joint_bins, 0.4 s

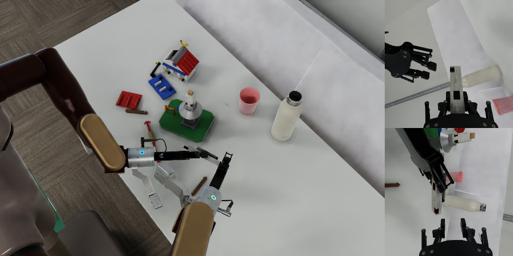R joints 94 79 -108 -117 0 8 16, 494 -211 209, 73 45 -52, 48 20 85, 31. L joints -70 15 116 -91 25 59 21, 484 -132 160, 81 -58 7, 29 30 -91, 24. Camera 154 -519 1218, 30 39 -87, 80 -60 0

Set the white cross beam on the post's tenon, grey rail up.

128 128 128 128 128 128 128 125 114 111 149 135 195 160 68 0
